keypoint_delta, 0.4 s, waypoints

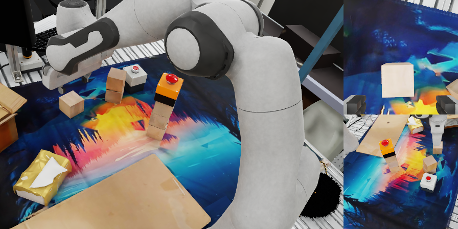R -171 666 755, 1 100 2, 63 -2 78, 76. Camera 789, 16 68 71, 97 -23 0

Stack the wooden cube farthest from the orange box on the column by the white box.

R493532507496498490500502498
